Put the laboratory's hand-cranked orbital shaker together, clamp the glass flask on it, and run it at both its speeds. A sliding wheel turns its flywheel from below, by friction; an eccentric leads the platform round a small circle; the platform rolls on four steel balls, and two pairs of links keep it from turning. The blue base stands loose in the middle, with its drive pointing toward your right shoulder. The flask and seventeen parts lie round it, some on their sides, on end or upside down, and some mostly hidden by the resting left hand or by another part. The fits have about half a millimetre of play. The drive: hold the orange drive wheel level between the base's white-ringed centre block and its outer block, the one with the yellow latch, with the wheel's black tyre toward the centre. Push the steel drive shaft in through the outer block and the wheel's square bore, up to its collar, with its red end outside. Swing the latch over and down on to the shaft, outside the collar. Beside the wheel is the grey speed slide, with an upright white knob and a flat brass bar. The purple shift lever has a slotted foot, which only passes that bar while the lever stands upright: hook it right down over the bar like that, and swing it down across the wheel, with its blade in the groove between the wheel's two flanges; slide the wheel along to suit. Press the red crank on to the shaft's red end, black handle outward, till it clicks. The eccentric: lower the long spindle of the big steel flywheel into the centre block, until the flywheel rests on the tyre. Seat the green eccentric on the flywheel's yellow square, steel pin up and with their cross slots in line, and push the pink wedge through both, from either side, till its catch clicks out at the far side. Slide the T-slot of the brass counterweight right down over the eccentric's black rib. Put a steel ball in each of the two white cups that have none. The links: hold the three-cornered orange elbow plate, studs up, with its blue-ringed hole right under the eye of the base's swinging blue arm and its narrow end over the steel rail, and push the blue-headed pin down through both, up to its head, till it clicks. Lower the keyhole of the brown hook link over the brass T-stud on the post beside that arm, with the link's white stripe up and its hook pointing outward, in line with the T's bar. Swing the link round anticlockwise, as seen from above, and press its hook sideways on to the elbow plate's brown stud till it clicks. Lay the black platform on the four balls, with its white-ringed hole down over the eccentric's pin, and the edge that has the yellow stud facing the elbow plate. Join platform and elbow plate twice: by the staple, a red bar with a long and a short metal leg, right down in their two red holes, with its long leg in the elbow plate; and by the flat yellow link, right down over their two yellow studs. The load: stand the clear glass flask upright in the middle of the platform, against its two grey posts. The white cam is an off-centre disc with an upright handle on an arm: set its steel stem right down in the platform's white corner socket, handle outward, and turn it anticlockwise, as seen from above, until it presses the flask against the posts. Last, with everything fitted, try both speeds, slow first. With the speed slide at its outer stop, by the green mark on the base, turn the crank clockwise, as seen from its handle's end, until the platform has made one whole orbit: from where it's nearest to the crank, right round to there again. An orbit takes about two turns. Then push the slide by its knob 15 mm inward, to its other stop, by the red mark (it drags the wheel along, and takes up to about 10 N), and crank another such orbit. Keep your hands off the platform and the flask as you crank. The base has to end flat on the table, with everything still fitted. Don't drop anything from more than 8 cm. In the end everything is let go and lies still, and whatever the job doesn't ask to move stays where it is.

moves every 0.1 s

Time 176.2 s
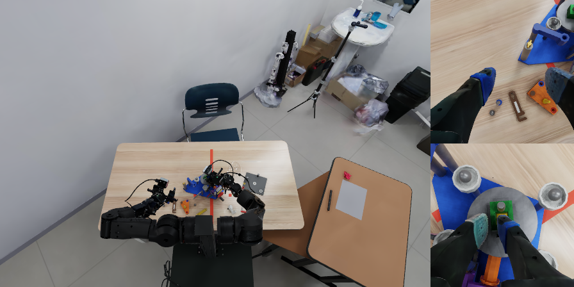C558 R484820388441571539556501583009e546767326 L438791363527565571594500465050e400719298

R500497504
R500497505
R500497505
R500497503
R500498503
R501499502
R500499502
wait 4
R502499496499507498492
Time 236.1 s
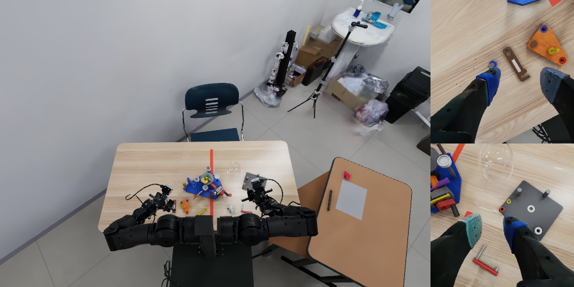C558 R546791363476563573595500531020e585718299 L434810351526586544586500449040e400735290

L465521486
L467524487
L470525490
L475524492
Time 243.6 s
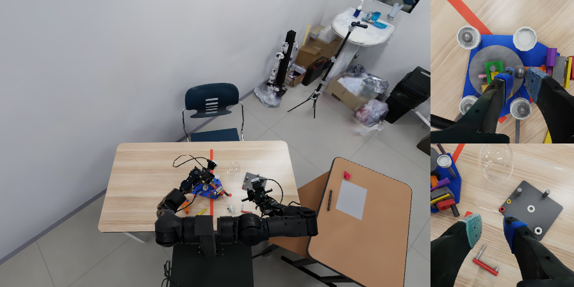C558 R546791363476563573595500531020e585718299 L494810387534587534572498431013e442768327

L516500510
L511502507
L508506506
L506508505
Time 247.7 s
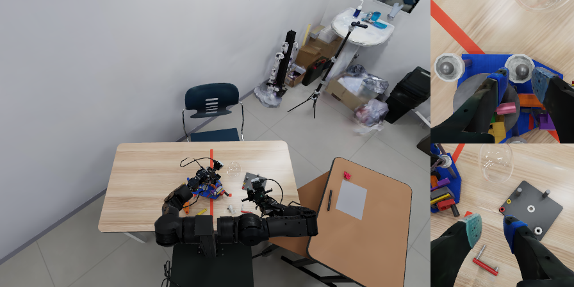C558 R546791363476563573595500531020e585718299 L501819390535587535571500430024e448766332

L489477486499500499500
L479476484502499497500
L470482484504499496500
L465488482504499497500
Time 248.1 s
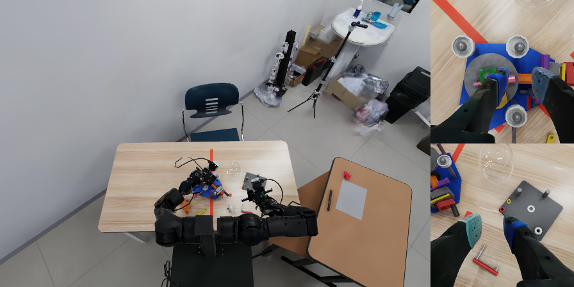C558 R546791363476563573595500531020e585718299 L495809385539583539571499430024e436766326

L463492481503498498510
L463495481503498497510
L463497481504498497506
L461500480503498498500
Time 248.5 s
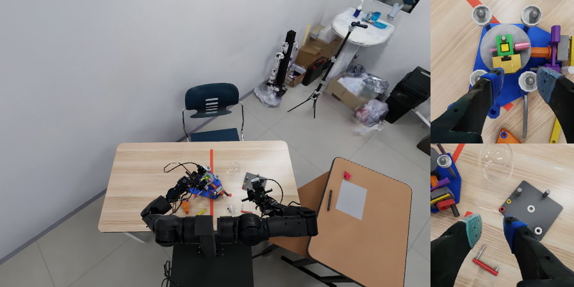C558 R546791363476563573595500531020e585718299 L482806379542579545573500431033e423765316

L462502478502499498500
L462503478502499498500
L475504485
L475505484500499499500
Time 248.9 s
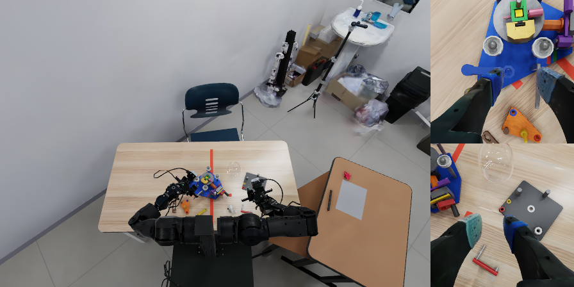C558 R546791363476563573595500531020e585718299 L470806373544576548573500432033e413760306

L473502483502500497500
L462506479502499499500
L473507485
L475507484500499500500
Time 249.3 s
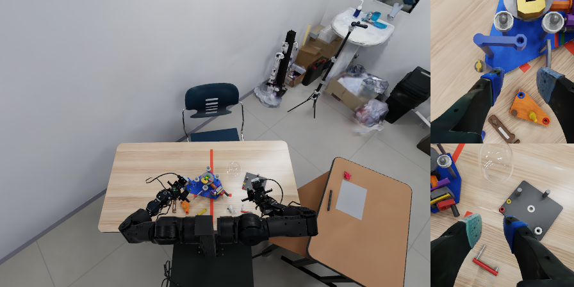C558 R546791363476563573595500531020e585718299 L460806367546572551574501433033e406752299

L473505483502500497500
L463509479501499498500
L473509484
L474510484500499500500
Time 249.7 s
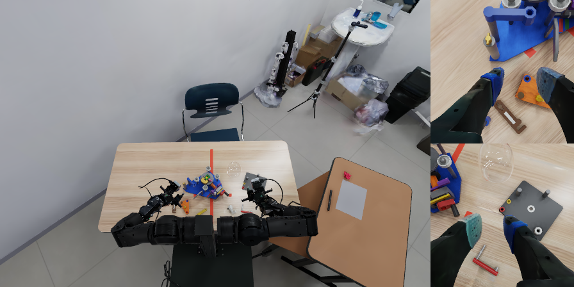C558 R546791363476563573595500531020e585718299 L451807362549568554574500433033e403744294

L472508484502500498500
L462513479501499499500
L474510485
L475511485500499500500
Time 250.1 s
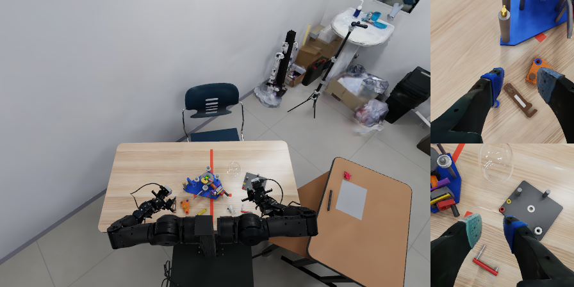C558 R546791363476563573595500531020e585718299 L441809358551564558575501434033e401739292

L473511485502500497500
L464517480501499498500
L476512485
L479513487501499499500
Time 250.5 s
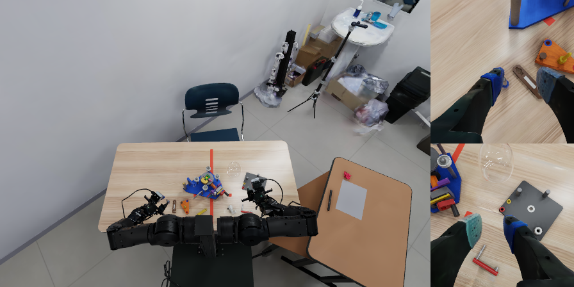C558 R546791363476563573595500531020e585718299 L430812353553560561575501434033e401738291

L478514488503500497500
L474519486502498497500
L481515489502498497500
L490510494
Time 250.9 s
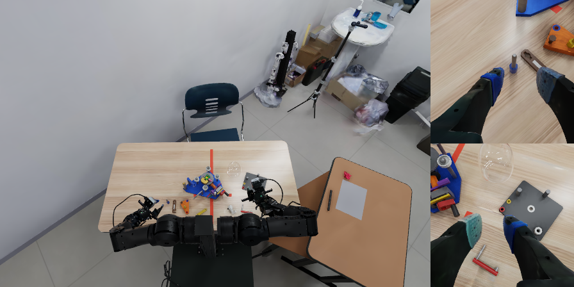C558 R546791363476563573595500531020e585718299 L422817349553556564576501435033e402743290

L497511499501500498500
L500511503502500497500
L500512505502499497500
L501509505502499498500
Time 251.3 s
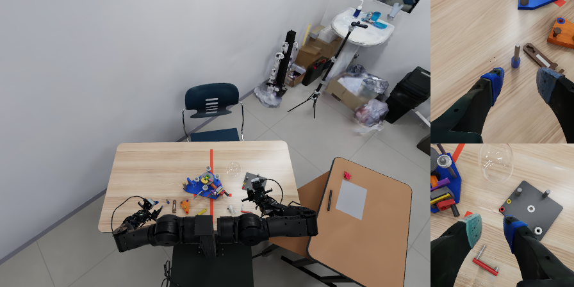C558 R546791363476563573595500531020e585718299 L421821349555553565576501435033e404749290

L501508505
L501507504502500498500
L501507504
L501508504501500498500e505509510
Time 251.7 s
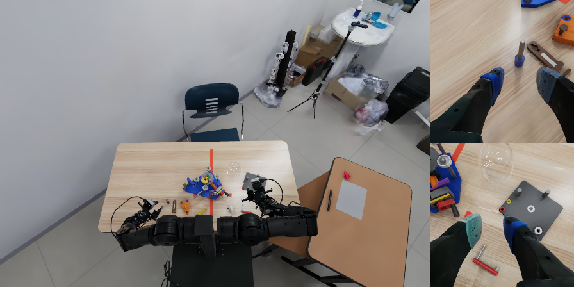C558 R546791363476563573595500531020e585718299 L420824350555551565576501435033e406753292

L502505504e503505509
L501502504
L501499504
hold
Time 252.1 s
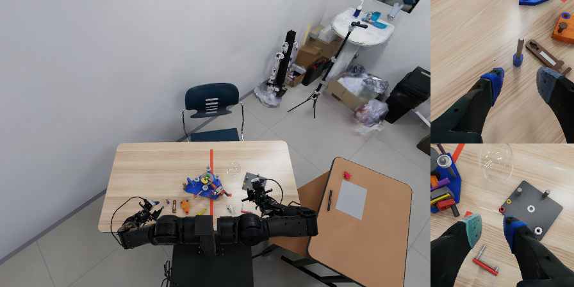C558 R546791363476563573595500531020e585718299 L421826350556551565576500434033e407754294

hold
hold
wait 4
L505503506501498500489
L510505511501497500489
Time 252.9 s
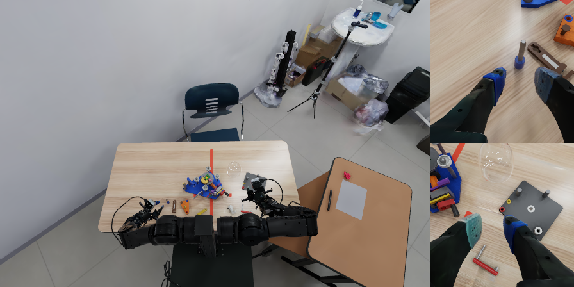C558 R546791363476563573595500531021e585718299 L421826351555551566577501436027e407754294

L514507511500498499493
L512504510
L507503506
L505503505
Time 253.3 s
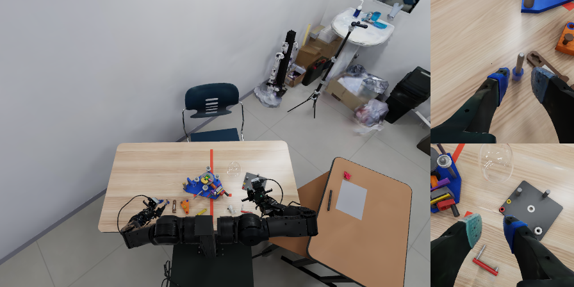C558 R546791363476563573595500531021e585718299 L425828354555550567578500437023e409757295

L505505504
L505506504
L504506504499500501500
L503505503
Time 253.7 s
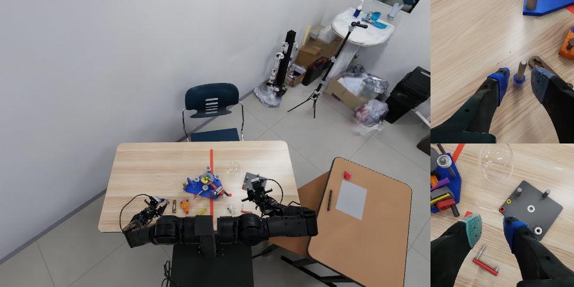C558 R546791363476563573595500531021e585718299 L427829357554549568578500438023e410759296

L503503503
L503504502
L502503501499501500477
L501502500499501500477e499498505
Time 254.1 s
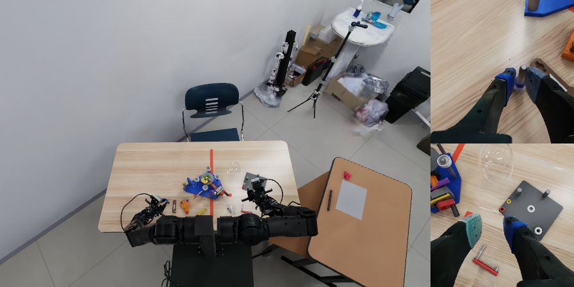C558 R546791363476563573595500531021e585718299 L427830358554549568578500438009e411759297

L500501499499500500489e498497504
L500501499499501501494
L498501499499501501494
L498501498499500501494
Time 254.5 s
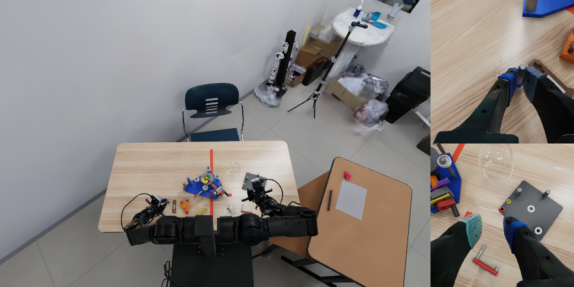C558 R546791363476563573595500531021e585718299 L428830358555549568578499438006e411759298

hold
L499501498
hold
hold
hold
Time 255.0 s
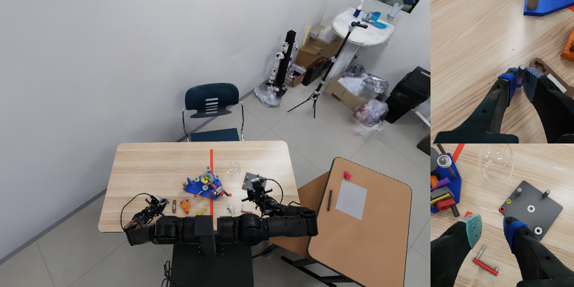C558 R546791363476563573595500531021e585718299 L427830358554550568578500438006e410758297

R499503498505496496521 L500489497498500500494
R498505495510491492521 L501477494496499499494
R498506494511490491513 L509472496491499494494
R498503496512490492500 L516474499486498491494
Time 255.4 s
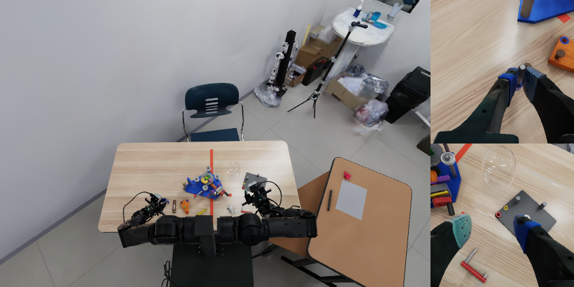C558 R544792362472555578590486542041e586721298 L429823357555555563579490440006e406751295

R497501498513489492500 L526475504485498489494
R497502497513489492500 L530475507486497489494
R499501498508494495500 L520483506493499493494
R499501498507495495500 L522482507494499493494
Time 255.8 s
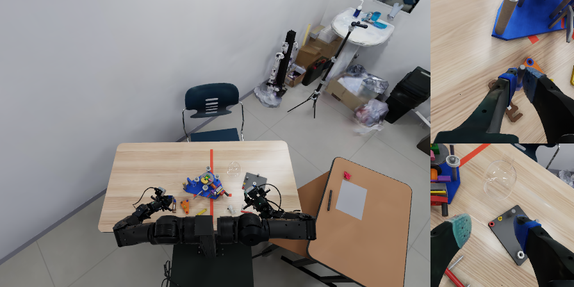C558 R543791362466545582582471550041e586725296 L439817357560559555579470446006e403746295

R497498499511491493500 L527483506489497492494
R498500498508493495500 L526482506492499492494
R499500499508494495500 L525482507493499493494
R496499499511492494500 L528483506490497492494
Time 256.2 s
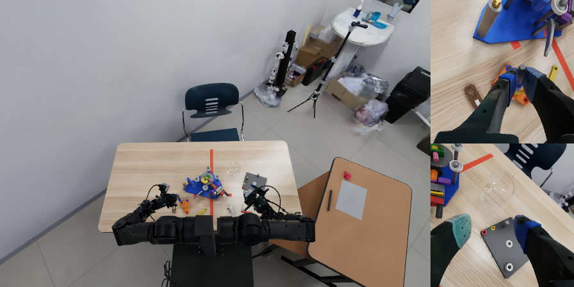C558 R541790362460537584573457554041e586727295 L448812358563561548578455456006e403745296

R498500499508494495500 L528482507493498492494
R498500499508494495500 L529484508492499492494
R496498499511491493500 L534484507489498491494
R497499499509493494500 L533482508492498491494
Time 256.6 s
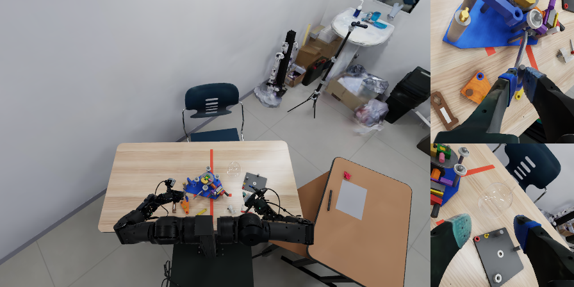C558 R540790361453530583563445555041e585730293 L458806361567562541575443465006e405749297

R498499500509494495500 L535483506493497490494
R496499499511492494500 L537489500488498490494
R497500499509493494500 L536489500490499489494e525536496
R497500499509493494500 L536486505491497489494
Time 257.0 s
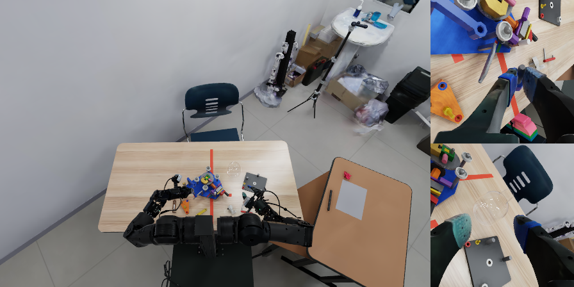C558 R538789360447523582553434553041e585733292 L469803362571561534569431478006e412761296

R495499498511491494500 L538487504488496490494
R496500498509493495500 L533485504492498491494
R497500499509493494500 L533482508493498490494
R495499499511491493500 L535484508489497490494e531522513
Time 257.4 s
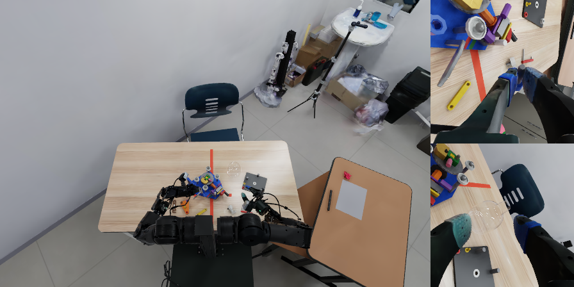C558 R536789359439517578541423549041e584736291 L481799363576559527562422493006e420769299

R497499499509494495500e496511491 L530485507493498491494e529519510
R496499499510493495500e495513490 L531485507492498490494
R494500497512491493500 L533487507487497490494
R493502497513489491500 L536484508486497488494
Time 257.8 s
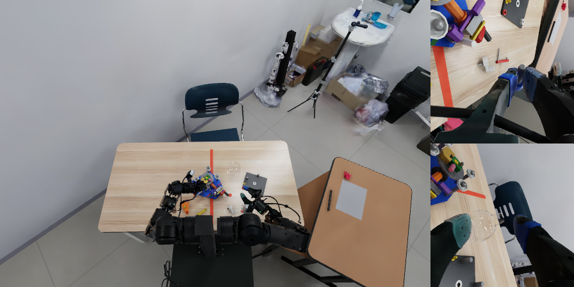C558 R533789358431511572528413540041e583741288 L492795365582553522553415509006e431774303

R493499499514489491500 L535483506486497487494e538513512
R493499499514489492500 L530485505486496488494e538512508
R492500499514489492500e493516496 L528485506485496487494
R492500499514489491500e492517495 L517490504492498492494
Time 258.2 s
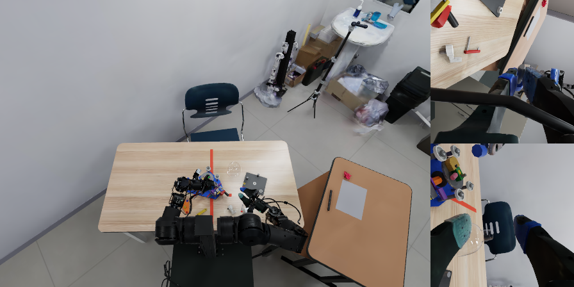C558 R529788357421507561511404525041e581746288 L502792366588545515539413529006e442778306

R493499500514490492500 L507494504498499497494
R493500499513490492500 L501497503e515503498
R492499501514490492500 L501497503e518504497
R491500501514489491500e491516502 L503497502
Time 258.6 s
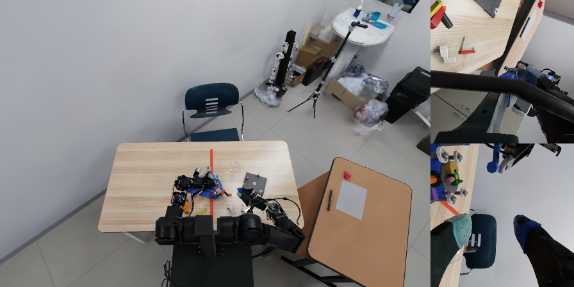C558 R525788356413506549497400507041e579750289 L503790367589544515538413530006e446779307

R491500501514488491500e490518501 L503499499
R492500502514489492500
R493500503515490492500
R491500503510493495500
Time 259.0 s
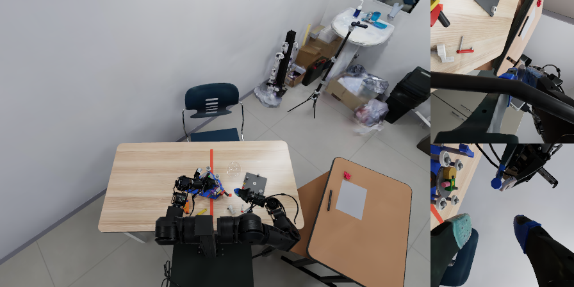C558 R522788357408508537486402487041e575756290 L503790367589543515537412530006e446779307

R492500503505496497500
R492501502503497498500e489514498 Le507501499
R492500502503497498500e487515497 Le507501499
R493499504504499499500
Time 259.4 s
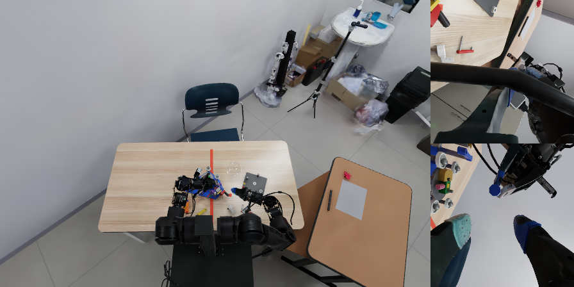C558 R518788357406509533484403481041e572760291 L503790367589543515537412530006e448779306

R493502501503498498500
R494500501
R497499501
Re495505499
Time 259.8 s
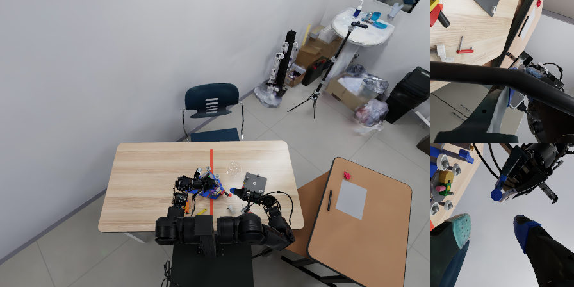C558 R517789357406510532483404479041e571761291 L503790367589543515537412530006e448779306

Re496505499
hold
hold
hold
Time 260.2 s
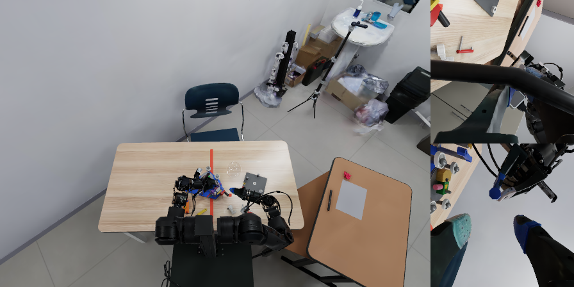C558 R517788358406509533483404478041e570762290 L503790367589543515537412530006e448779306

R491501501497503499489
R483502502495506498489
R481500502496507499493
R484500501496506499500
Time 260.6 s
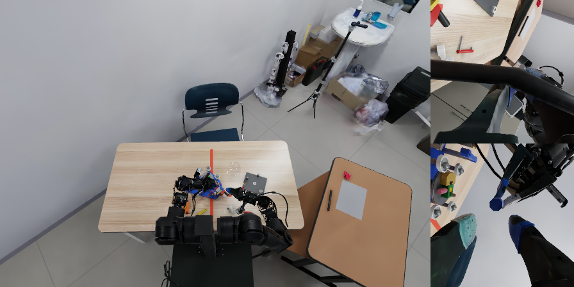C558 R512790359409514539479403486031e569763288 L503790367589543515537412530006e448779306

R489500500497504499500
R492500501
R493501503
R493501505
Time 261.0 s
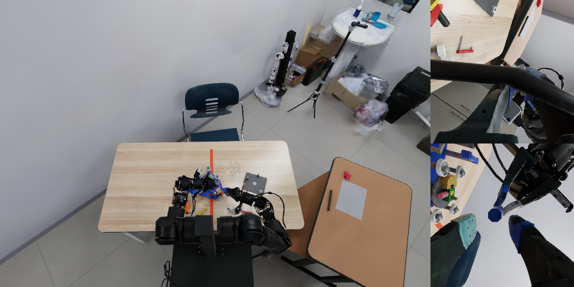C558 R508790359410516540478403488031e568764287 L503790367589543515537412530006e448779306

R493501506
R495501505
R496501504
R496501504
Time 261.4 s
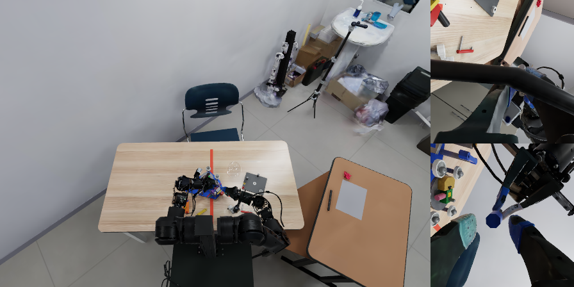C558 R506790360410516540478403488031e567765288 L503790367589543515537412530006e448779306

R497501503500500500469
R499500502500500500469
R501500502500500500482
R501501502500501500487
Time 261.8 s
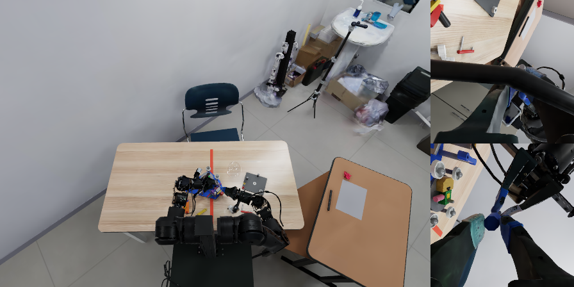C558 R506790360410515540478403488014e567766289 L503791367589544515538413531006e448779306

R501501502500501500487
R501501502500501500487
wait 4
L497502501500500501514
L495504501500499502514
L490501497499500501511
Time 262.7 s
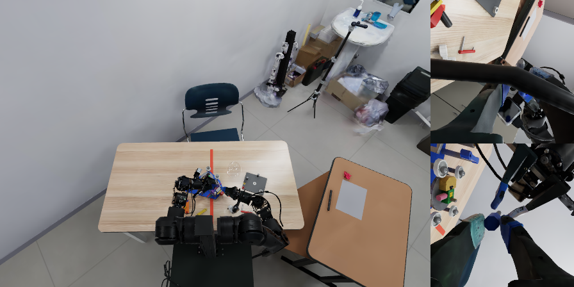C558 R506791361410516541478403489014e566766289 L502791366589544515538413531018e448779306

R499498499 L486498493
R499498499 L489499495
R499498499 L483492498
L476483500501500499500
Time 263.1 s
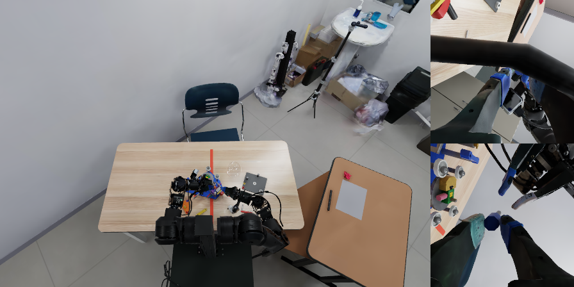C558 R506791361410516541478403489014e566766289 L497789364589543513538413531019e445779305

L480487502
L491496502
hold
hold
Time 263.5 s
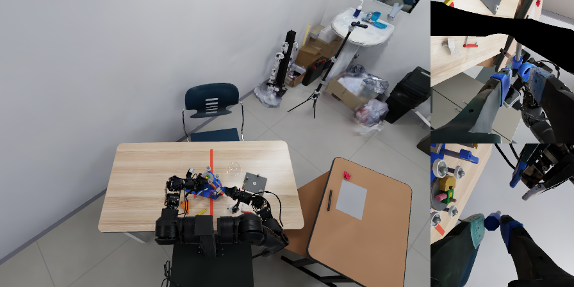C558 R506791361410516541478403489014e566766289 L493787365589543515537412530019e442778304

hold
R502500499495505504490 L495504499506498505514
R505500499489509508490 L490509497513497510514
R508502497485512510490 L485514492516497512508
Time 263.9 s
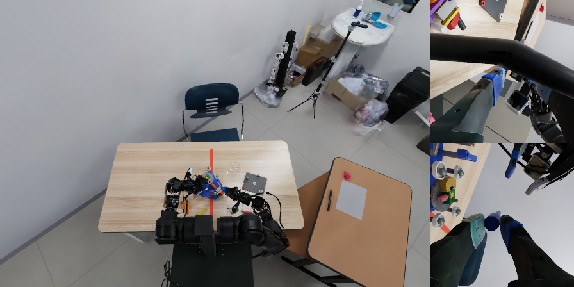C558 R507791360412514546484401499014e566765286 L491787364585547522544412520032e441779301

R509501498485513510490 L483516488515498511500
R510501499486512509490 L482518484513498511500
R510500500487512509490 L480519482513498511500
R512500501487512509490 L478520480513498511500
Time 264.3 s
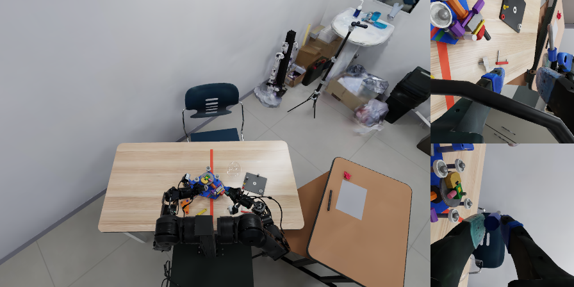C558 R511791361419513558498402519014e566764281 L485793359578553535556417502032e438778289

R512500501487512509490 L476522480513497511500
R513500502487512509490 L475523479512497511500
R513500501487512509490 L475524477512498511500
R514500501487512509490 L474525477513498511500
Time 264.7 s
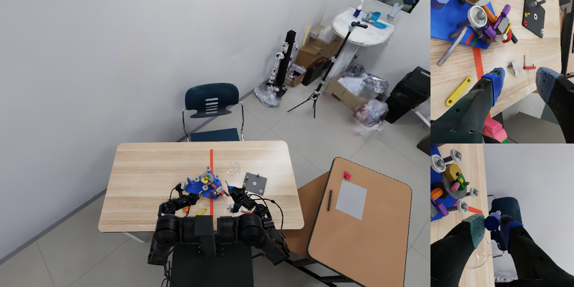C558 R516790362428515568514408535014e565763277 L476800353569554549567427486032e436773274

R514500500487512509490 L473525477512497511500
R514500500487512509490 L473526476512497511500
R515501499486512509490 L473526476512497511500
R515501499486512510490 L474527477511497511500
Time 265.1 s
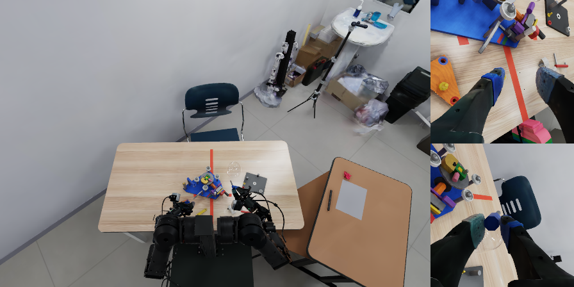C558 R522790362438520576533418548014e565761272 L466807346559552562578444473032e436766262

R516501499487511510490 L475526479512497510500
R516501500487512509490 L477524481513497510500
R516500500487512508490 L477524482512496510500e496490491
R514499499487512509490 L480522484513497510500e489492496
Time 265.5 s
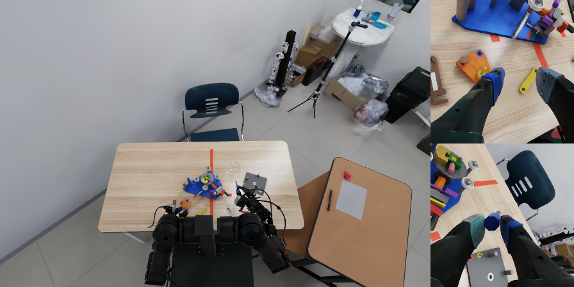C558 R529790363448527581551433554014e563760269 L456815340548545576587462468032e438763257

R515500499487512509490 L482523484513500511500
R515501499487512510490 L483521488513499511500
R515501499487511509490 L484520492513498511500
R514501499487511509490 L488515498515498510500e494509513
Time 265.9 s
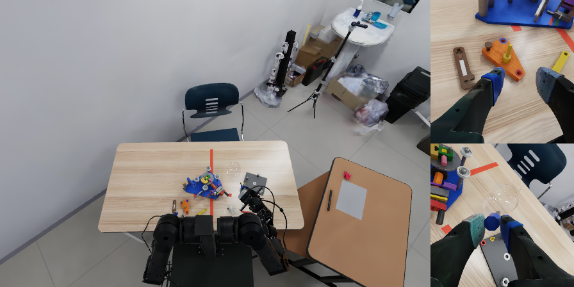C558 R535791363458536583568451555014e561760266 L449823336539536585592484465032e437764259

R513499500487512509490 L491515501515499510500e495512516
R511500499488511508490 L499513509511501508500
R509499500491508507490 L502510517508500505500
R507500500493506506490 L506505520507500502500
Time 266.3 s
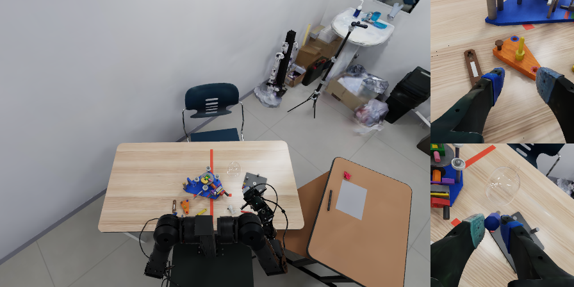C558 R539791362465546582579468552014e559761266 L448828338535529589593498464032e436768264

R505499501495505503490e508495502 L504502515505500501500
R506499500493507505490e509495503 L502500508
R508500499490508507490 L502499504
R506501499492506505490 L502499501
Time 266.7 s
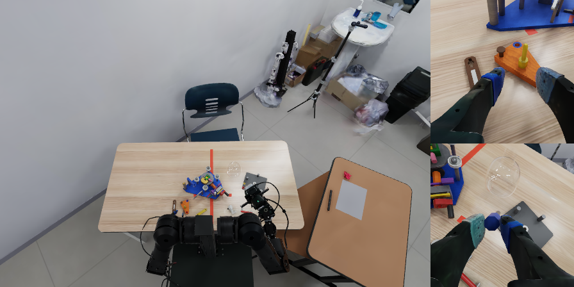C558 R542792362469552579586480547014e561760267 L448829341535527590593500464032e437770267

R507499501493507505490
R507499501491509507490
R506498501493507505490
R506498501492508505490
